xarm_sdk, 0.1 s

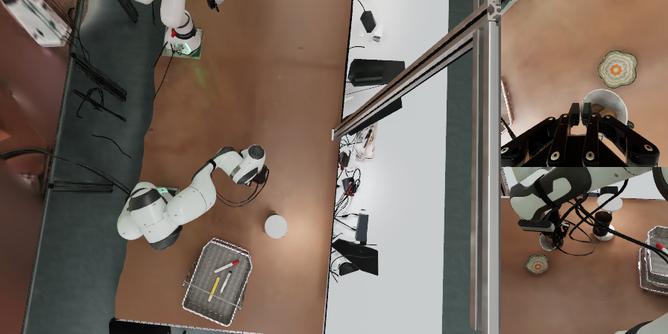R 491 206 132, -9 -22 -97, 31 92 -24, 4. Camera 498 129 1531, -1 10 -100, 99 11 0
arm.set_servo_cartesian([491.0, 206.4, 132.3, -166.3, -1.0, 161.4])
arm.set_gripper_position(54)

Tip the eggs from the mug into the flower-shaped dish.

arm.set_servo_cartesian([497.7, 204.1, 129.3, -166.2, 0.0, 161.8])
arm.set_gripper_position(6)
